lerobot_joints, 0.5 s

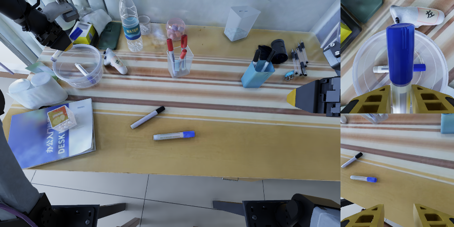R joints -11 63 67 -69 -31 -8, 241 -271 230, 45 44 -78, 17 -90 -40, 25. L joints 7 131 133 -78 17 53, 493 319 154, 25 -27 -93, -75 -66 -2, 16. Camera 56 10 545, 43 -2 -90, -2 -100 1
{"right_j1.pos": -10.8, "right_j2.pos": 62.8, "right_j3.pos": 66.8, "right_j4.pos": -69.3, "right_j5.pos": -30.9, "right_j6.pos": -8.0, "right_grip.pos": 27, "left_j1.pos": 7.0, "left_j2.pos": 131.2, "left_j3.pos": 132.7, "left_j4.pos": -78.3, "left_j5.pos": 17.1, "left_j6.pos": 53.3, "left_grip.pos": 18}

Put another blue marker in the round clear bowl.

{"right_j1.pos": -10.8, "right_j2.pos": 62.8, "right_j3.pos": 66.8, "right_j4.pos": -69.3, "right_j5.pos": -30.9, "right_j6.pos": -8.0, "right_grip.pos": 26, "left_j1.pos": 7.7, "left_j2.pos": 134.7, "left_j3.pos": 123.6, "left_j4.pos": -66.5, "left_j5.pos": 20.4, "left_j6.pos": 66.8, "left_grip.pos": 0}
